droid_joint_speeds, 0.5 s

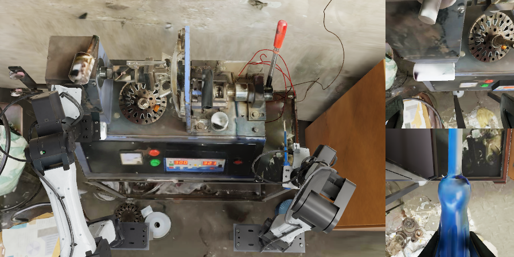R joints -33 102 28 -15 -13 -29, 192 -310 -79, 14 18 -97, -5 -98 -18, 24. L joints 15 75 93 -79 7 13, 280 282 295, 49 0 -87, 0 -100 0, 85. Camera 6 -4 1342, 24 0 -97, 2 -100 0

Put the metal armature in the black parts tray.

[0.23, 0.97, 0.24, 0.68, -0.08, 0.14, 1.00, 0.32, -0.28, -0.67, 0.93, 0.53, 0.15, 0.14]
